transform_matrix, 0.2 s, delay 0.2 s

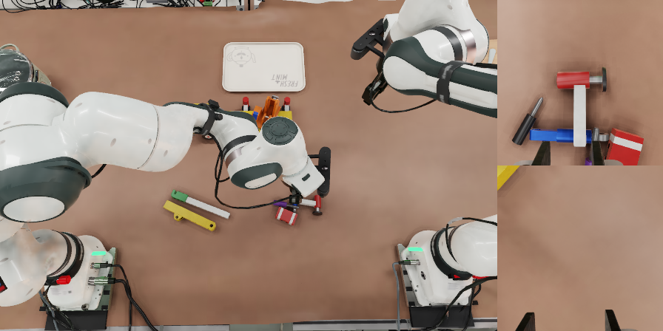R 401 -329 260, 0 0 -100, 69 -72 0, 57. L 177 -129 108, -9 -24 -97, -99 14 5, 36. Camera -86 10 1033, 35 1 -94, -1 -100 -1
right matrix: 0.720 0.694 0.004 0.401 0.694 -0.720 0.002 -0.329 0.005 0.001 -1.000 0.260; gripper: 0.057
left matrix: -0.120 -0.989 -0.086 0.177 -0.961 0.138 -0.239 -0.129 0.248 0.054 -0.967 0.108; gripper: 0.036

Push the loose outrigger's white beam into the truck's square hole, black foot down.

right matrix: 0.721 0.693 0.004 0.401 0.693 -0.721 0.003 -0.329 0.005 0.001 -1.000 0.260
left matrix: -0.076 -0.989 -0.128 0.171 -0.941 0.114 -0.320 -0.122 0.331 0.097 -0.939 0.071
